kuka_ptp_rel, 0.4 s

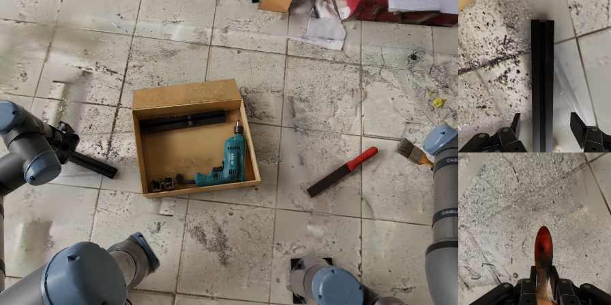R joints -124 -98 -110 -62 90 92, 348 -721 133, 0 1 -100, -81 58 0, 21. L joints -55 -87 -128 -55 90 148, 404 452 95, 0 0 -100, -92 39 0, 65. Camera 151 2 1069, 25 -6 -97, -1 -100 6

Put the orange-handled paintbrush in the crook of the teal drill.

R: PTP_REL {A1 0.13, A2 0.05, A3 -0.09, A4 0.04, A5 0.00, A6 0.12}
R: GRIP(0.0)
L: GRIP(64.7)
